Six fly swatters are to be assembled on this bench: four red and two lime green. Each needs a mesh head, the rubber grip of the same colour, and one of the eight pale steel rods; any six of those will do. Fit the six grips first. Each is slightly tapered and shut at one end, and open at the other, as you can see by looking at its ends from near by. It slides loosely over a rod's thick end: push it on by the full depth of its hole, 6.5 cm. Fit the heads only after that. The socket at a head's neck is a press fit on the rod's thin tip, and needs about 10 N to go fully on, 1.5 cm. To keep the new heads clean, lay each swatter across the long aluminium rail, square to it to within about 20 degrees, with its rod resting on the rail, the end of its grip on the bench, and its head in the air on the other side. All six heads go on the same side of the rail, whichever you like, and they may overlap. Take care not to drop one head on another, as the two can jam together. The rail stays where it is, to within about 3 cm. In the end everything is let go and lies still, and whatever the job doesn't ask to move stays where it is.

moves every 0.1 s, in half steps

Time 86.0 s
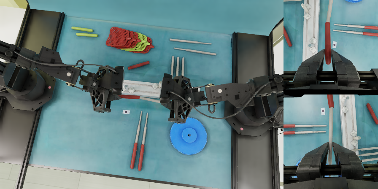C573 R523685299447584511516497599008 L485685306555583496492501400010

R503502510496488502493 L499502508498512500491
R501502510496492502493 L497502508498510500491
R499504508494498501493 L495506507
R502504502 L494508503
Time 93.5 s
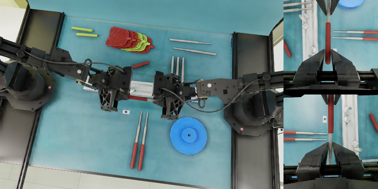C573 R515688301443582507511500599008 L492686306558581492486500401010

R492492503 L506496503
R492492503 L506496501
R492492503 L506496501498500496527
R492492503 L506496501498500496527
R492492503 L506496501500500498520
R493492505 L503496494
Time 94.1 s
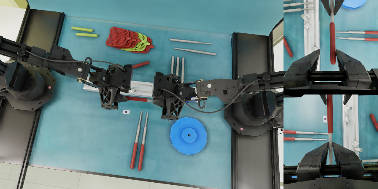C573 R515688301443582507510499599008 L492686307558581492487500401035

R493492505 L505496491
R493492507 L505496491
R494494505 L505496491
R494492505 L497472506
R493490505 L488446521
R496496502 L483442530
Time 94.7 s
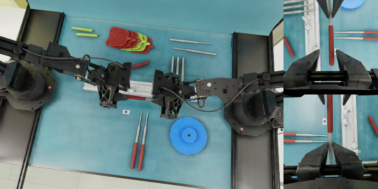C573 R514686302441581507511499599008 L491682308558581491485500401035

R509514489500494500493 L472464552500496498484
R518528478500490500493 L461486563502496500484
R527540471500486496493 L450504574502496502491
R523532475500488496493 L460512551
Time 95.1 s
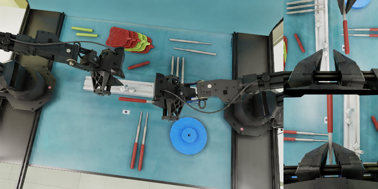C573 R515689300440580505507499600008 L487678319560579493486502401020

R515524476500482496493 L457518549
R511522475500476496493 L452522554
R511526475500474496493 L446526571500496504500
R512524483498484496493 L459520549498494504500
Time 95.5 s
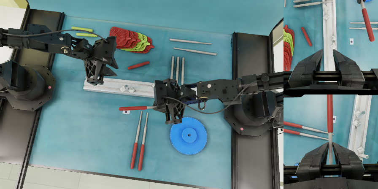C573 R515691296440580496491498600008 L481679328560579494486503401020

R510524485497486494493 L459522545498496504500
R510526481499480494493 L453526550
R509528477499474494493 L445528567500496504500
R510522485497484494493 L459522545498494504500
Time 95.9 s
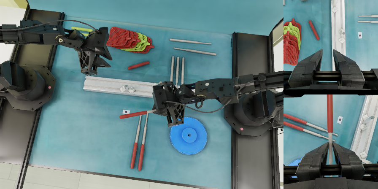C573 R515693293441580489478497598008 L475681338561579495487504401020

R508522485497484494493 L458522541496494504500
R508522479499478494493 L453526546499498506500
R505522477500474496493 L445530563499496506500
R504516481498484496493 L461524543496496504500
